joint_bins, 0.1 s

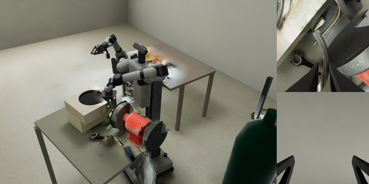R joints 28 67 117 -137 17 -53 -78, 334 -267 450, 93 7 -37, 7 93 35, 89. L joints -6 126 31 -138 51 -5 -78, 396 184 266, -12 -16 -98, -85 53 2, 16. Torso joints 696. Base. Camera 913 1509 1316, -41 -72 -56, -87 49 0

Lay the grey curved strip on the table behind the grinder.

128 128 128 128 128 128 128 253 126 124 119 134 122 124 126 0 128 128 128 128
